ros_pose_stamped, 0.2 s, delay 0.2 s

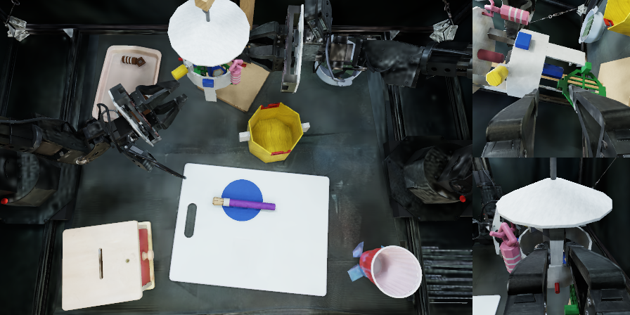R 195 -10 269, 10 99 -3, 100 -10 -1, 13. L 148 108 189, 49 -87 5, -24 -19 -95, 33. Camera -117 2 721, 24 -2 -97, -1 -100 1
right_pose: {position: {x: 0.1952, y: -0.0105, z: 0.2693}, orientation: {x: -0.535, y: -0.479, z: -0.512, w: 0.471}}
right_gripper: {position: 0.0133}
left_pose: {position: {x: 0.1475, y: 0.1080, z: 0.1887}, orientation: {x: -0.275, y: 0.634, z: -0.719, w: 0.073}}
left_gripper: {position: 0.0330}

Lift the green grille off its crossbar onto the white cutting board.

right_pose: {position: {x: 0.1954, y: -0.0105, z: 0.2693}, orientation: {x: -0.535, y: -0.480, z: -0.512, w: 0.471}}
right_gripper: {position: 0.0000}
left_pose: {position: {x: 0.1803, y: 0.1293, z: 0.1522}, orientation: {x: -0.187, y: 0.674, z: -0.711, w: 0.075}}
left_gripper: {position: 0.0340}
